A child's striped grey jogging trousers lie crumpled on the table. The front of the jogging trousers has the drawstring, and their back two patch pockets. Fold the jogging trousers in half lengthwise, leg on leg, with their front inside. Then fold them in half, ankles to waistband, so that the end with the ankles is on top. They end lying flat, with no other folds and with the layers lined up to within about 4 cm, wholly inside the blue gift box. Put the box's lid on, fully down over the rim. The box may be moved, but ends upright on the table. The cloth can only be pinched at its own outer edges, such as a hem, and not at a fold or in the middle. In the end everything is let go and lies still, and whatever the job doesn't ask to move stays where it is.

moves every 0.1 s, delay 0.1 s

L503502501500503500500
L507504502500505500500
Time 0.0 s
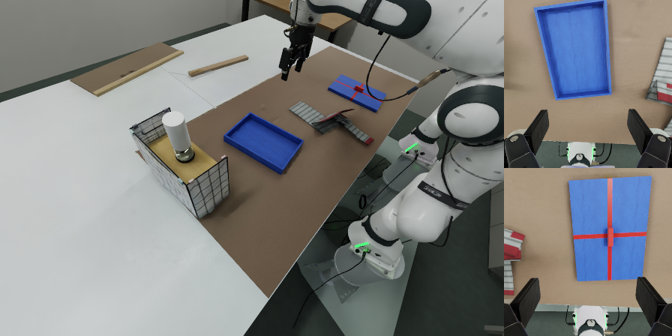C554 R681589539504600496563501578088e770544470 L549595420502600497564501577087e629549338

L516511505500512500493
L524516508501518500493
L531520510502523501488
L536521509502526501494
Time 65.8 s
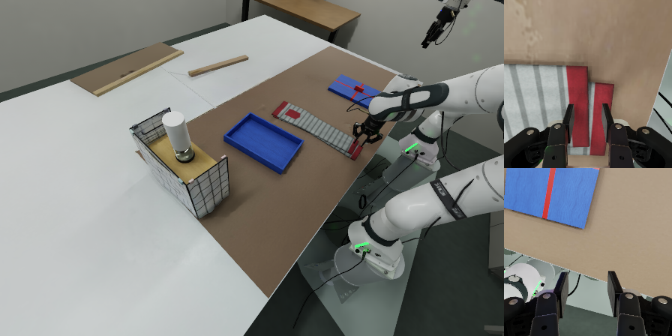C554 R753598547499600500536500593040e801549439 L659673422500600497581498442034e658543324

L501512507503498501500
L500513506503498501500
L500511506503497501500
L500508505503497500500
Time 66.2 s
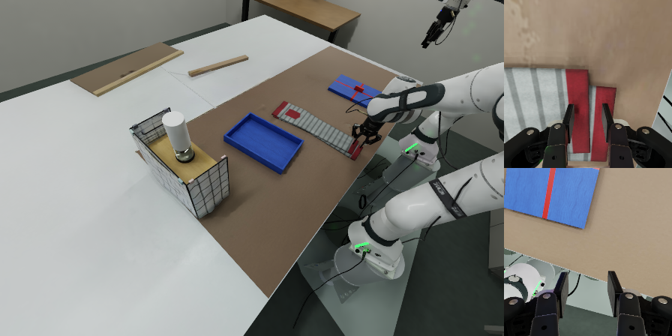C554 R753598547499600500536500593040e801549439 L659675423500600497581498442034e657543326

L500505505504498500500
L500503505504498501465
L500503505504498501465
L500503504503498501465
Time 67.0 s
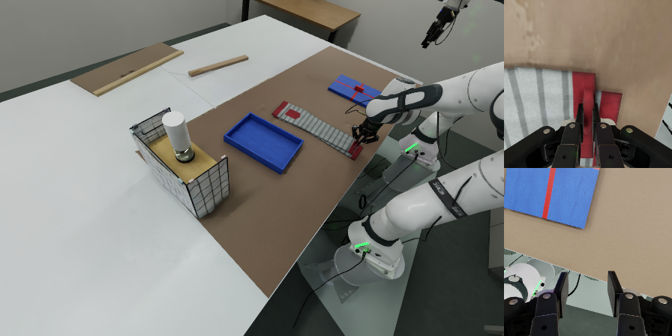C554 R753598547499600500536500593040e801549439 L659676424500600499582500443011e657544327

L501502499
L501502499
L501502499
L501502499
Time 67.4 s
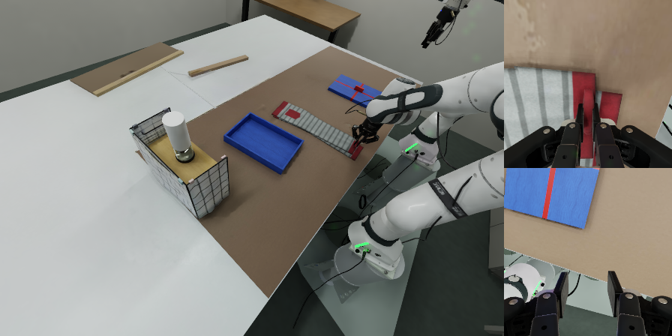C554 R753598547499600500536500593040e801549439 L659676425500600500582500443011e657544326

L501502498
L501502498
L500502498
L500502498
L500502498
L500502498
L500502498
L500502498
L500502498
L500502498
L500502498
L500502497
L500502497
L501500496
L501497495
L502489491
L504482487
L506482480500503500490
L507482476499505500490
L507484474499507500490
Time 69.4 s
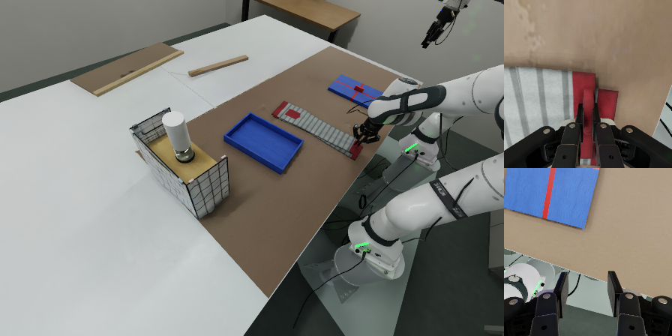C554 R753598547499600500536500593040e801549439 L660675423499600501582501443011e658543324

L506486477498506499490
L505490480498505499490
L505493482498504499490
L505496484498503499490
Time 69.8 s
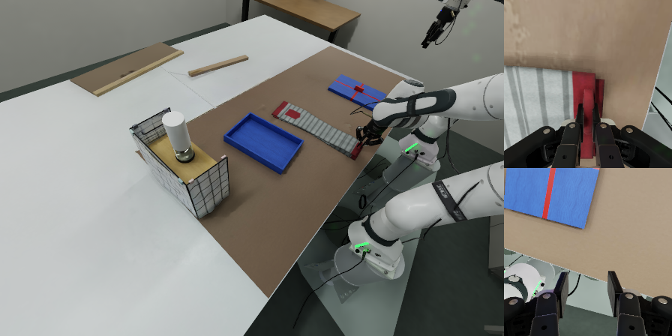C554 R753598547499600500536500593040e801549439 L661673419499600502580502440011e660543319

L506497485498503499490
L506497486499503498490
L506496489499503498490
L504494492500503498490
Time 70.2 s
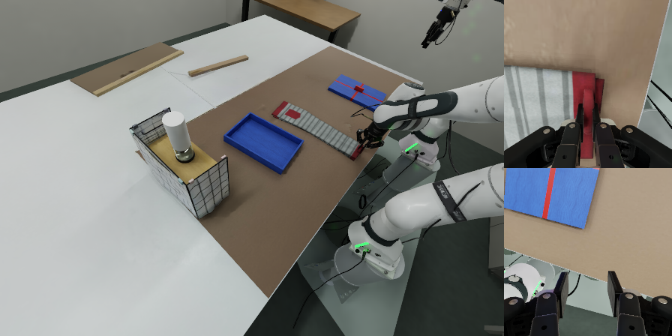C554 R753598547499600500536500593040e801549439 L662675416499600500579501439011e661543318

L504493495
L504492496500502499533
L504492497500502499533
L504492497500502499533
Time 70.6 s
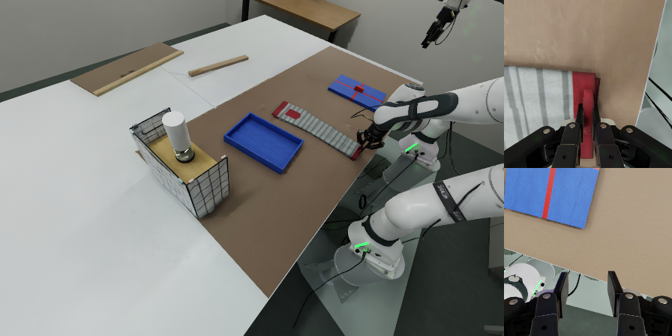C554 R753598547499600500536500593040e801549439 L662675415499600500579501438020e661543317

L503493496500502499524
L501494496500501499512
L499496496
L498498497
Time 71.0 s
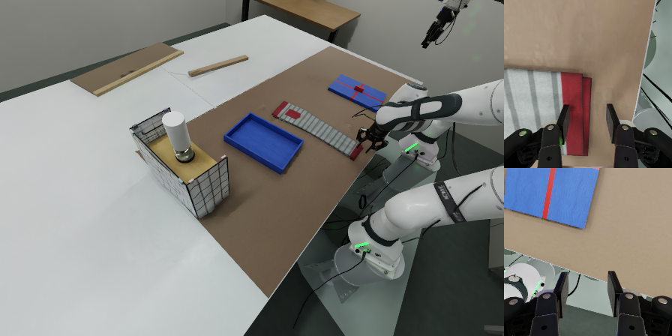C554 R753598547499600500536500593040e801549439 L663673415499600501578501437044e662543315

L499500498
hold
hold
hold
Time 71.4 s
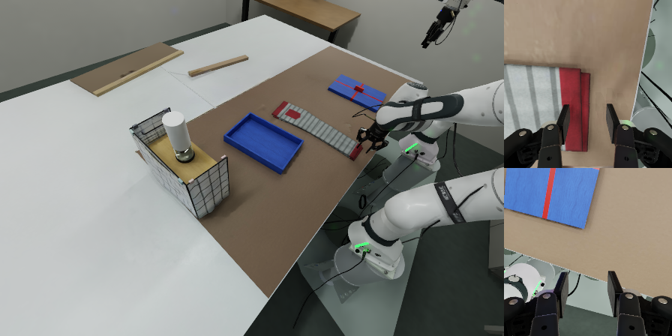C554 R753598547499600500536500593040e801549439 L662673414500600501578501437044e662543314

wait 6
L497502502
L494502504499499500500
L494508504
L495513504
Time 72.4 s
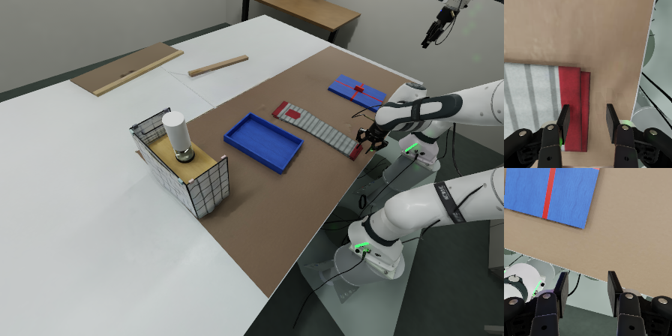C554 R753598547499600500536500593040e801549439 L662674414500600500578500438044e661543315

L496511505
L496508507
L495504508502500501460
L495503508503500501460
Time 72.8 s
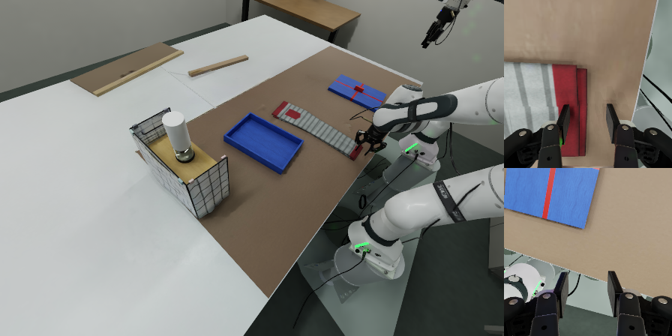C554 R753598547499600500536500593040e801549439 L662676413501600498578498438044e661543317

L495503508503500501460
L495504506502500502470
L496504503501500502484
L498504501500500501488
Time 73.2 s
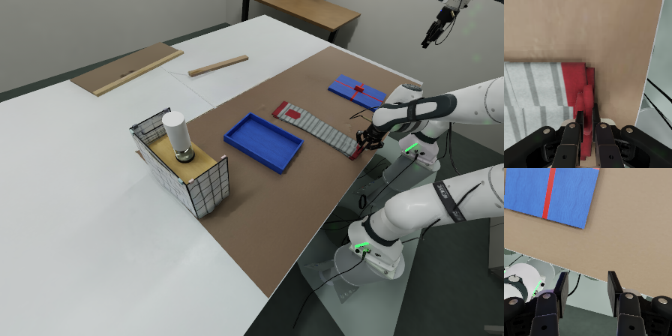C554 R753598547499600500536500593040e801549439 L661676415500600500578500438011e661543317

L499504500500500501488
L500503499500500501488
L500503499
L500503498
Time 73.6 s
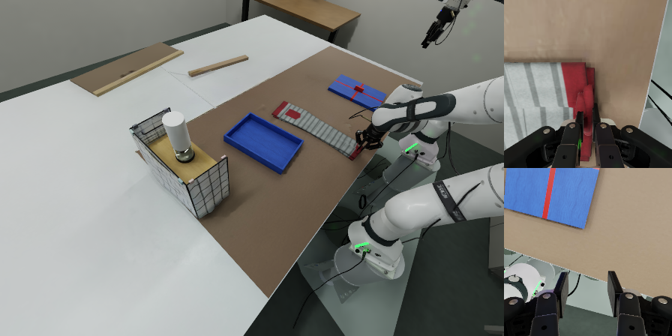C554 R753598547499600500536500593040e801549439 L661676415500600501578501437011e661543318

L500503498
L500503498
L499499499
L498496499
L496485502
L493475504
L490461506
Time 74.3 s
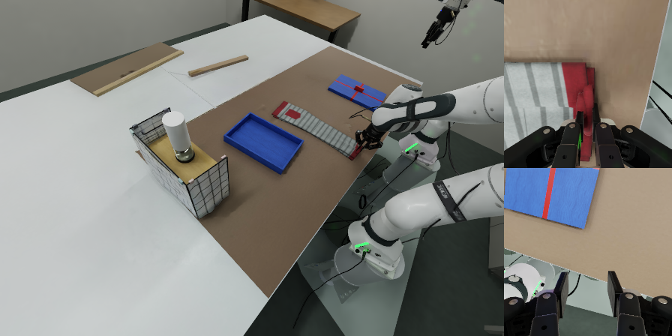C554 R753598547499600500536500593040e801549439 L660676416500600501578501438011e661543317

L487448508
L485439509
L485436508
L489450504
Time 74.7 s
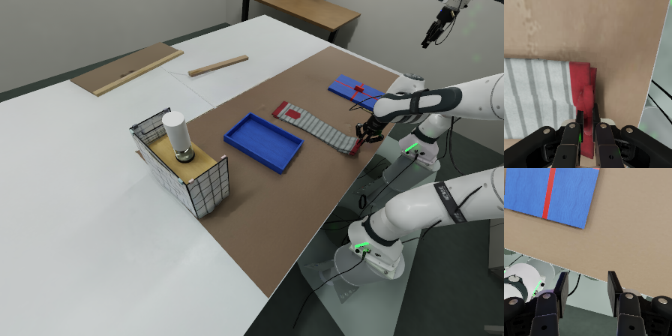C554 R753598547499600500536500593040e801549439 L656664420500600500579501439011e661543314

L494465499
L498478496
L500484494
L500485495
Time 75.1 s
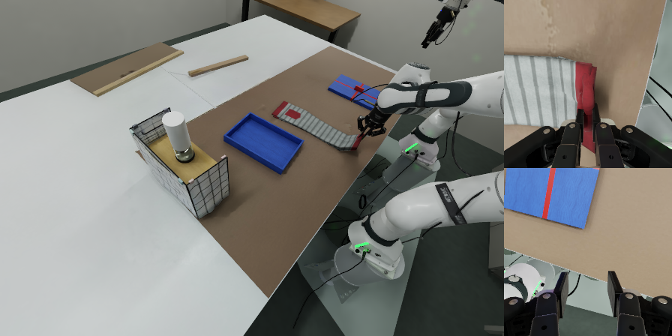C554 R753598547499600500536500593040e801549439 L655659421499600501579501439011e662543312

L500485495
L500486496
L500490497
L501495498
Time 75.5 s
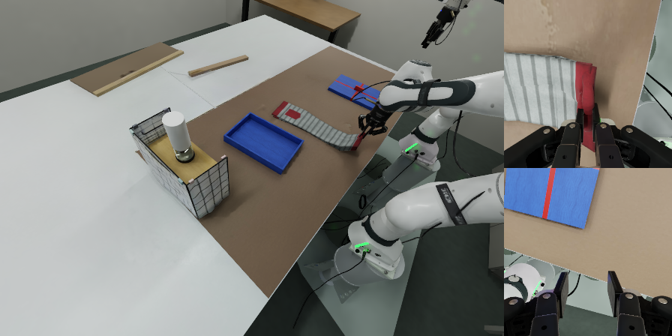C554 R753598547499600500536500593040e801549439 L654656420499600500578501438011e662544310

L502499498
L503501499
L502503500
L502503500
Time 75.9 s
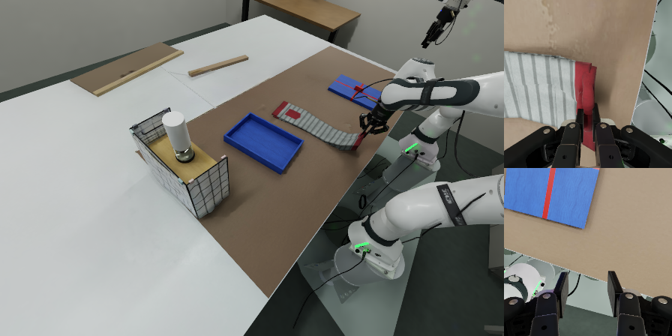C554 R753598547499600500536500593040e801549439 L655655419499600500578501438011e663544309

L501503500
L501503500
L501503500
L501503500
L501502500
L501501501
hold
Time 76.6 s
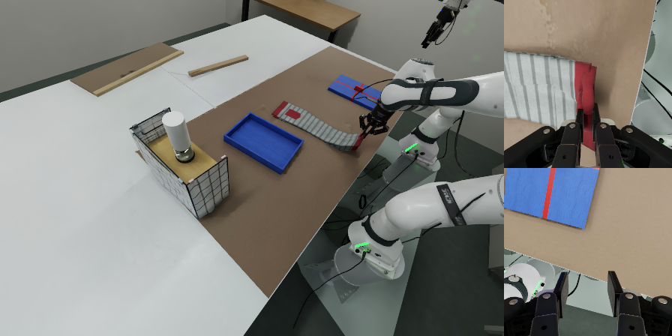C554 R753598547499600500536500593040e801549439 L655655419499600500578500438011e663544309

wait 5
L498494503
L495487505
L489469510
L484452514
L478437516
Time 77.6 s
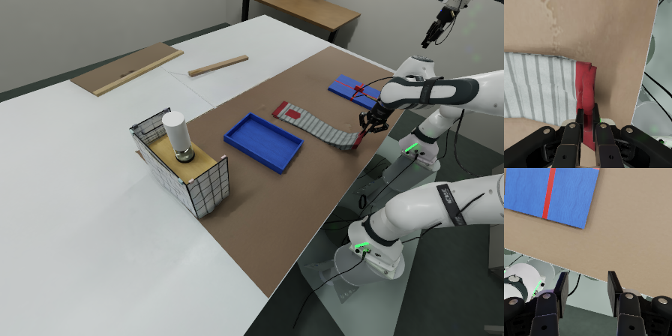C554 R753598547499600500536500593040e801549439 L653651422501600501579500439011e662544309

L474429517
L470426516
L470426515498501502490
L470427514498501503490
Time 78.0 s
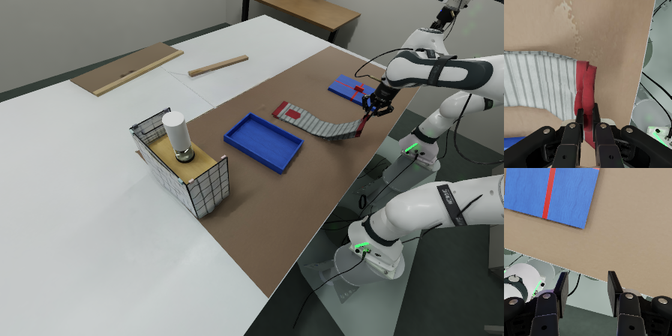C554 R753598547499600500536500593040e801549439 L648633427502600502579500439011e661544309

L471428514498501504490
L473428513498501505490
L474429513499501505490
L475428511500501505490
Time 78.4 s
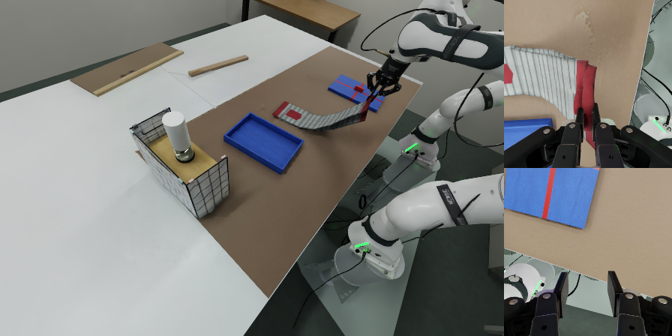C554 R753598547499600500536500593040e801549439 L641608431499600505579503438011e660543310

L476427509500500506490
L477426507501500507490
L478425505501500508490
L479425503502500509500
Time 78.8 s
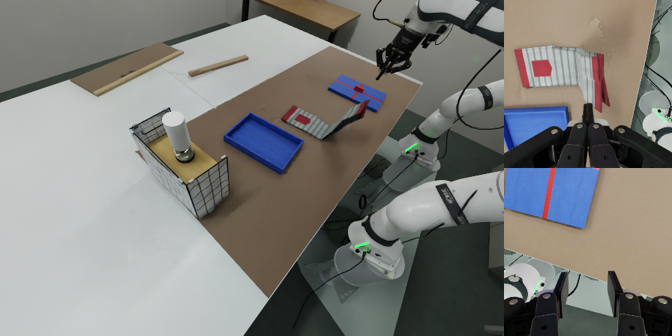C554 R753598547499600500536500593040e801549439 L636587433494599509578510438000e659543312

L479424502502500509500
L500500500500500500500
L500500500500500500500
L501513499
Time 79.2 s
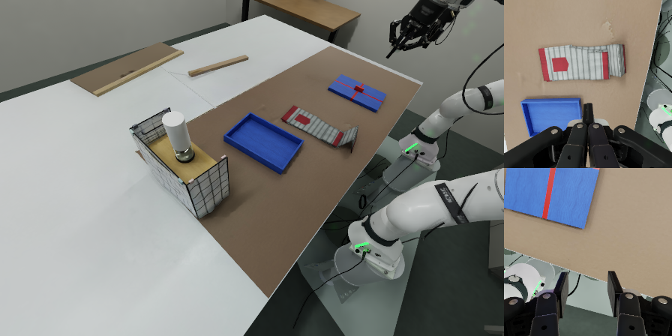C554 R753598547499600500536500593040e801549439 L634574433491599512578514439000e659543314

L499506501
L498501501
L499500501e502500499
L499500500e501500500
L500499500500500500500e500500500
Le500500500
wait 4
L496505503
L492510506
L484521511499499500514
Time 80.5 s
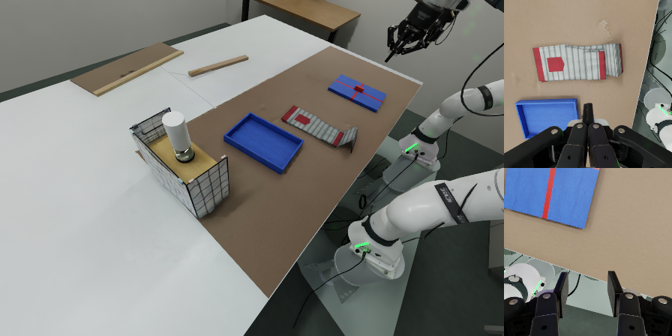C554 R753598547499600500536500593040e801549439 L634576433492599511578513439000e658543315

L477531516499499499506
L475535518499499499506
L473538519499499500504
L473538519499499500505
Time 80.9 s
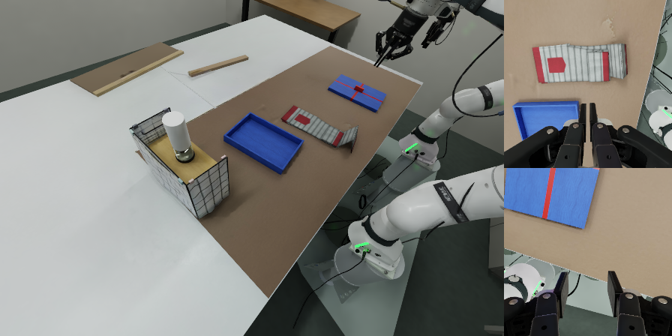C554 R753598547499600500536500593040e801549439 L628585438494599509579511439006e656543318

L472538519498499500506
L478527513
L477527513499500501505
L475529515499500501505
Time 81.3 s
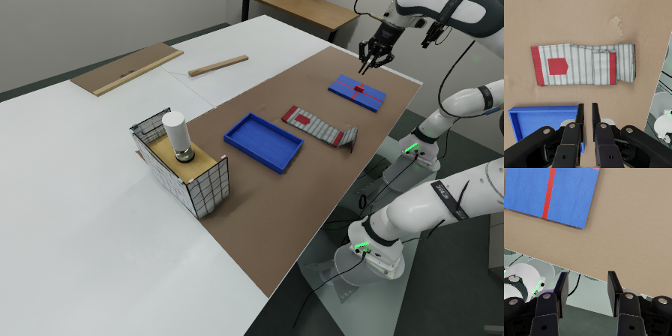C554 R753598547499600500536500593040e801549439 L623594442495600508580508440012e654543322

L472533517499499501505
L477526512
L475528514499499502506
L474530515499500502506
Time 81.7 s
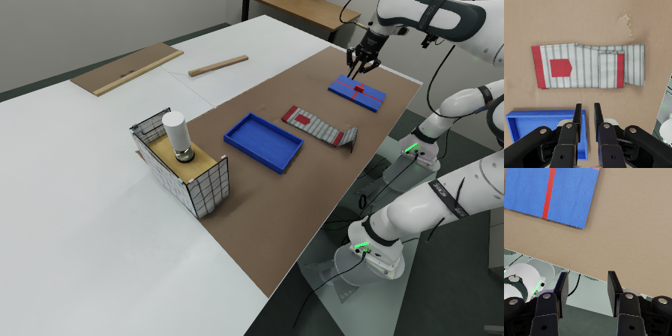C554 R753598547499600500536500593040e801549439 L617603447497600507581506441017e650544328

L471534517499500502506
L476527512
L476529513498500502506
L474530515499500502506
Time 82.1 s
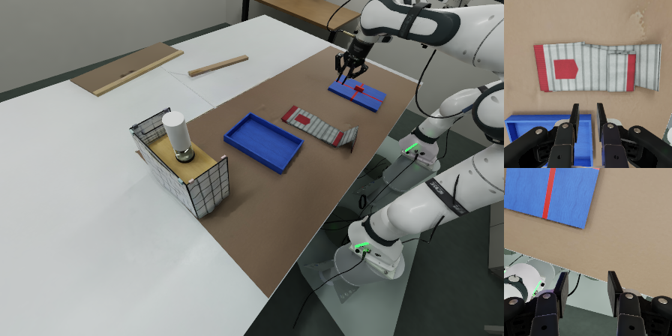C554 R753598547499600500536500593040e801549439 L611612451498600506581505442023e647545333

L471533518499500502505
L476525514
L475526515498500501506
L474527517498500501506
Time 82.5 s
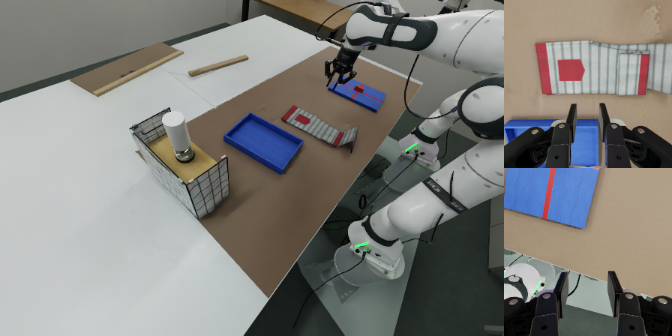C554 R753598547499600500536500593040e801549439 L606620455498600505582504442028e644546338

L470530521499499501506
L475523517
L474525518499500501505
L473527519499500501505
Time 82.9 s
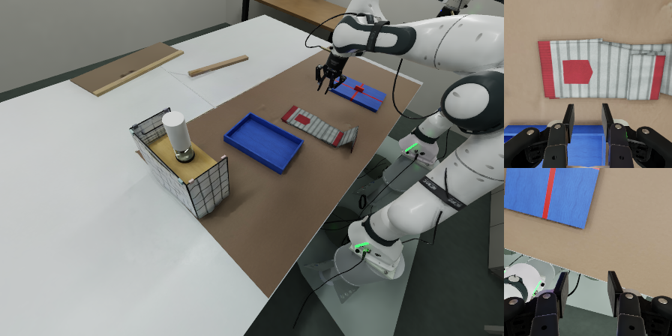C554 R753598547499600500536500593040e801549439 L600629459499600504582503444034e640549344

L470531522498500501505
L475523518
L474526519499500501506
L472527521499500501506
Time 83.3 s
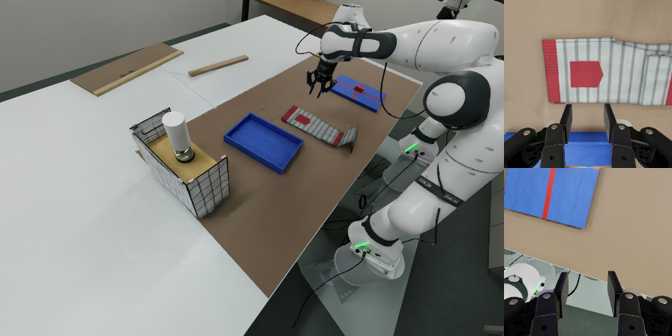C554 R753598547499600500536500593040e801549439 L594638463500600502583501444039e635553351

L469531522499500501506
L474524518
L474527519
L474529519499500502500
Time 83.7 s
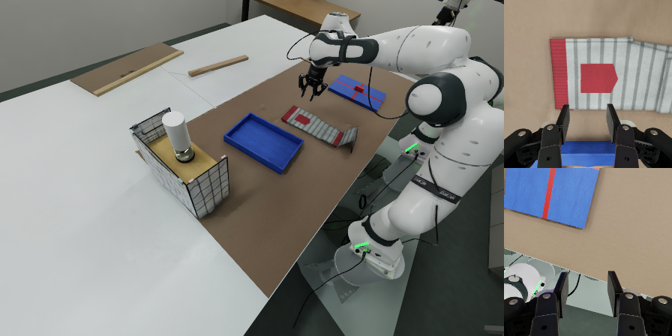C554 R753598547499600500536500593040e801549439 L589646467501600501584500445045e631557357

L473531520
L477525517
L479524515
L481521512
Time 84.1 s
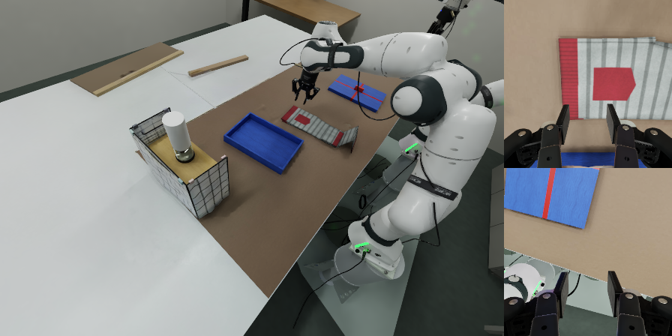C554 R753598547499600500536500593040e801549439 L584654471501600500584499446045e628562363

L483518510
L484516509
L486514508
L487511507
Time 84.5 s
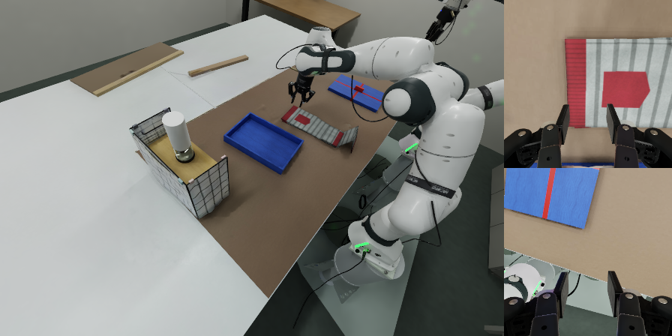C554 R753598547499600500536500593040e801549439 L581660473501600500584499446045e626565366

L488510506
L488509506
L488509505
L488509505
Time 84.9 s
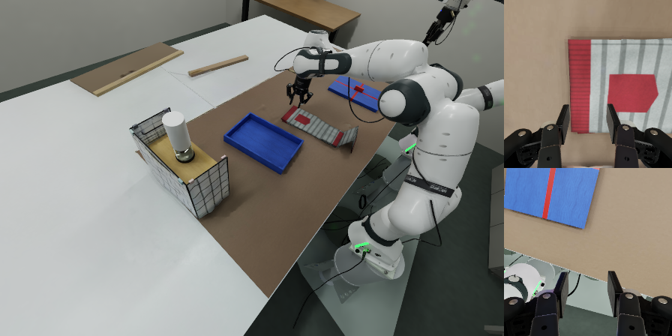C554 R753598547499600500536500593040e801549439 L580663475501600500584499446045e624567368

L489506504
L490504504
L491502503
L491501503
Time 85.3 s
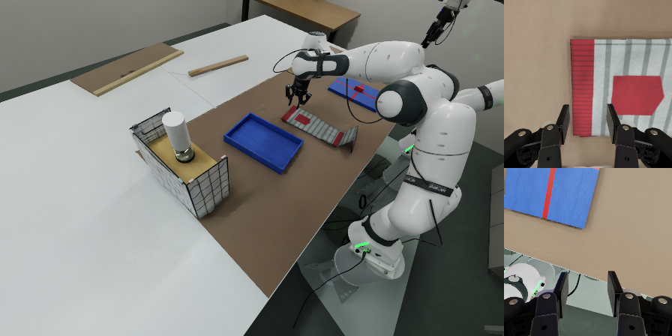C554 R753598547499600500536500593040e801549439 L579665475501600500584499446045e624568368

L491500502
L492500502
L493501502
L496501502
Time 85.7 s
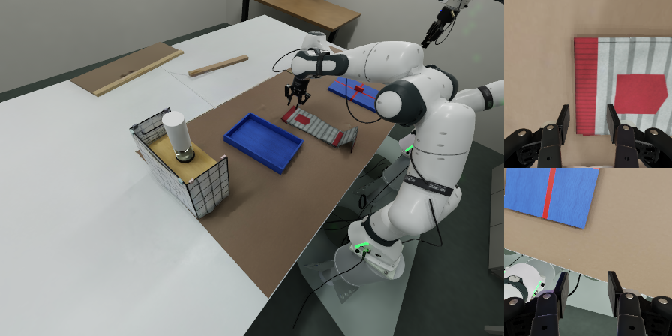C554 R753598547499600500536500593040e801549439 L578665475500600500584500445045e624569369

L498501501
hold
hold
hold
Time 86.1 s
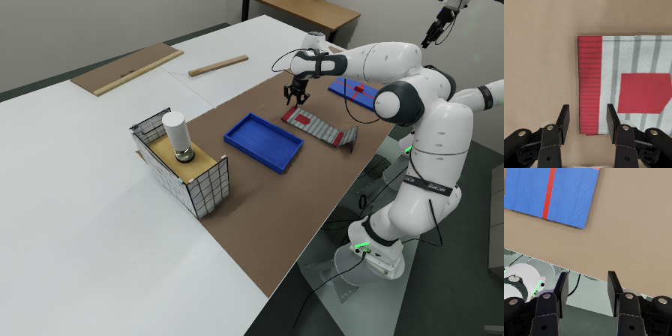C554 R753598547499600500536500593040e801549439 L577665476499600500583501445045e623570369

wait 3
L501503500
L501506500
L501513499
L501520499
L501523499
L502523498
L502519497
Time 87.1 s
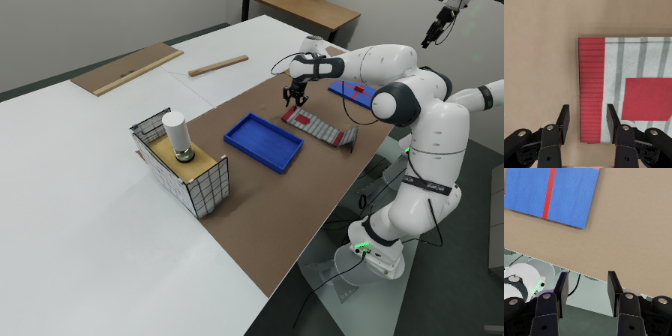C554 R753598547499600500536500593040e801549439 L577670477499600500583501445045e622571370

L502512496
L502509496
L501508495
L501510495
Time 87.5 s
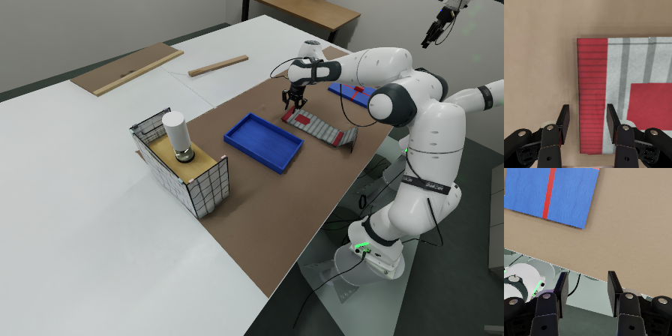C554 R753598547499600500536500593040e801549439 L577674477499600500583501445045e622572371

L502511495
L502512495
L502509495
L502506495
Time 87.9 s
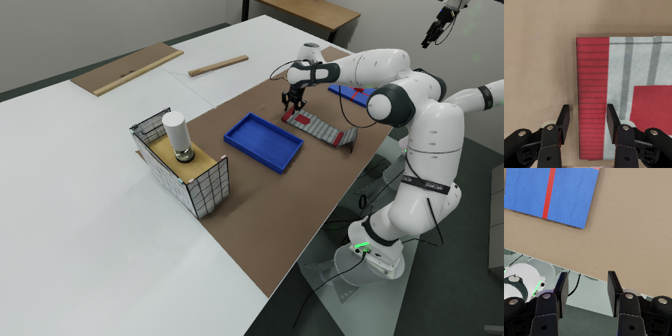C554 R753598547499600500536500593040e801549439 L577676477499600501583501444045e622573372

L502505495499499499460
L502505495499499499460
L502505495499499499460
L502506495499499499468
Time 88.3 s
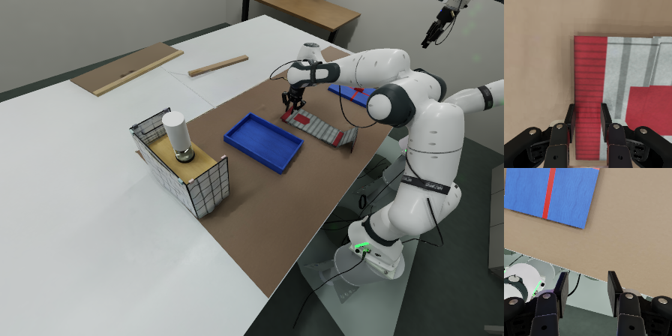C554 R753598547499600500536500593040e801549439 L576676477499600501583501445016e622573372

L503507495499499499483
L503506495499499499488
L503506495499499499488
L503506495499499499488
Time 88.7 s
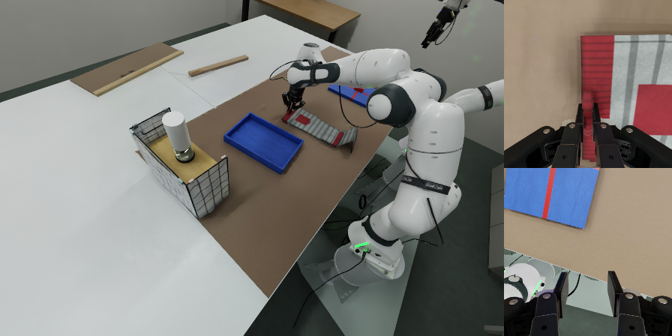C554 R753598547499600500536500593040e801549439 L576676477499600501583501445012e621573372

L503506495
L503506495
L503506496
L503506496
L503506496
L503506496
L503506496
L503506496
L503506496
L503506496
L503506496
L503506496
L503506496
L503506496
L503506496
L503506496
L503506496
L504499495
L505493494
L507475492499500499490
L510457490
L513439487
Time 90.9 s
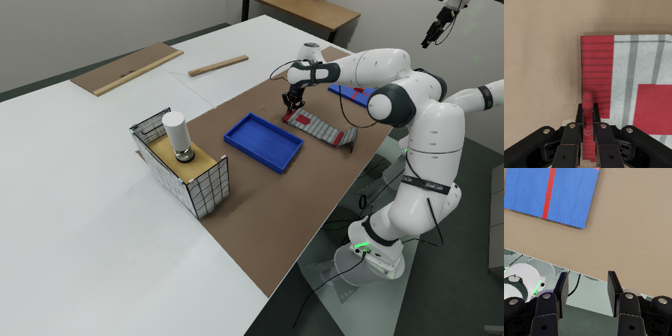C554 R753598547499600500536500593040e801549439 L577674477499600501583501444012e622571370

L516425484499501500490
L521418479
L525418475500501500490
L531420470500501501490
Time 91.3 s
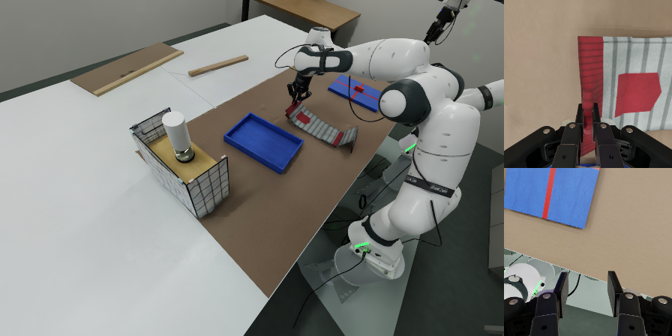C554 R753598547499600500536500593040e801549439 L580658475498600501582502443012e625565366

L535422466501501501490
L538423464501500502490
L530444470
L531444469501499501490
